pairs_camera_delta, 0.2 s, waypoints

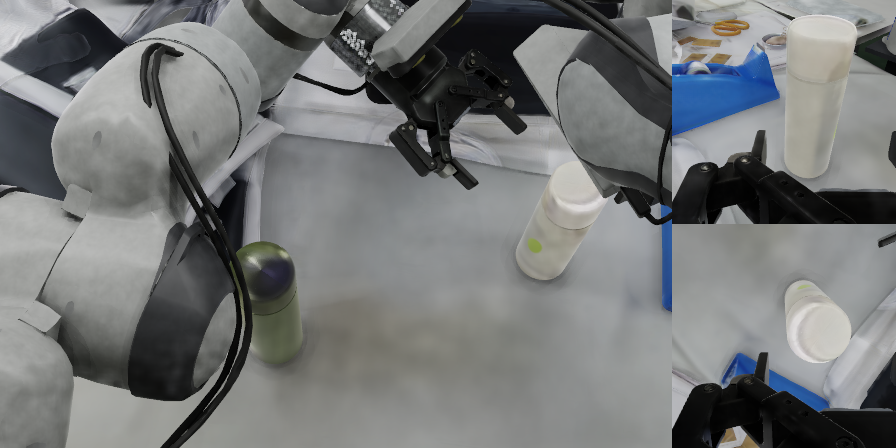R 249 -60 815, -1 41 91, -41 -83 37, 87. L 178 -71 934, 72 69 5, -64 69 -33, 88. Camera 956, 0 -42 -91

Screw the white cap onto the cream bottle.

R: position x=+0 y=+0 z=+0 grip=+1 | L: position x=+0 y=+0 z=+0 rotation rx=-0.1 ry=+0.1 rz=-0.1
